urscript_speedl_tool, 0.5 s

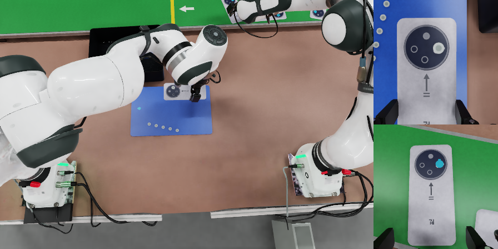R 244 939 848, -11 94 31, 95 1 31, 90. L 23 904 434, -15 99 2, -2 -2 100, 73. Camera 1029, 0 95 31, 100 0 0

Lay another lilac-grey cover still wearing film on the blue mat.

speedl(in_tool([-0.011, 0.001, 0.031, 0.00, 0.00, 0.00]), a=5) # right
rq_move(0) # right
speedl(in_tool([0.101, 0.060, 0.016, -0.03, 0.00, 0.23]), a=5) # left
rq_move(84) # left
